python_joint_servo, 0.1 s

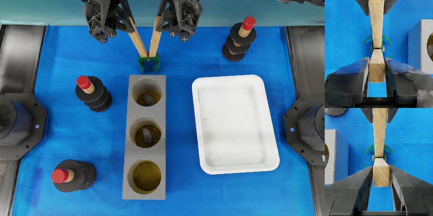R joints -32 12 -4 27 53 -44, 216 14 220, -2 61 -79, 100 2 -1, 16. L joints 40 -4 17 -30 51 52, 214 83 222, 0 -61 -79, -100 -2 1, 16. Camera -136 -2 676, 29 1 -96, 2 -100 -1
right.servo_j([-0.566, 0.213, -0.076, 0.474, 0.925, -0.775])
right.gripper.move(0.016)
left.servo_j([0.703, -0.076, 0.290, -0.525, 0.892, 0.910])
left.gripper.move(0.016)

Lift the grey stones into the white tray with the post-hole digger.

right.servo_j([-0.569, 0.176, -0.127, 0.462, 0.978, -0.734])
right.gripper.move(0.000)
left.servo_j([0.717, -0.111, 0.216, -0.520, 0.983, 0.883])
left.gripper.move(0.000)
